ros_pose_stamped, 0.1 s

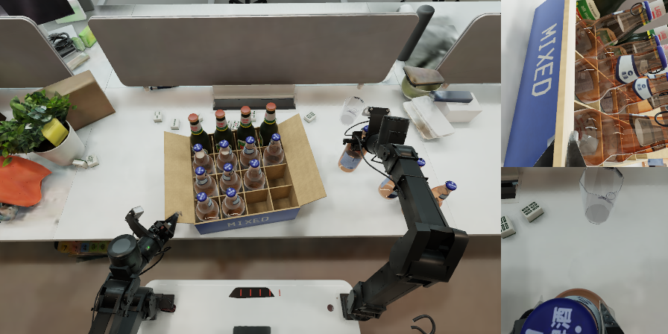R 496 -367 189, 73 -3 -68, -4 -100 0, 41. L 234 226 154, 84 -40 -37, 9 -56 82, 4. Camera -8 2 896, 48 0 -87, 0 -100 0
right_pose: {position: {x: 0.4958, y: -0.3671, z: 0.1891}, orientation: {x: 0.917, y: -0.019, z: 0.398, w: 0.006}}
right_gripper: {position: 0.0410}
left_pose: {position: {x: 0.2344, y: 0.2259, z: 0.1539}, orientation: {x: 0.786, y: 0.260, z: 0.405, w: 0.388}}
left_gripper: {position: 0.0041}

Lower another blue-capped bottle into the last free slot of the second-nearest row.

right_pose: {position: {x: 0.4958, y: -0.3529, z: 0.2663}, orientation: {x: 0.893, y: -0.003, z: 0.450, w: 0.004}}
right_gripper: {position: 0.0000}
left_pose: {position: {x: 0.2345, y: 0.2259, z: 0.1542}, orientation: {x: 0.786, y: 0.260, z: 0.405, w: 0.388}}
left_gripper: {position: 0.0000}
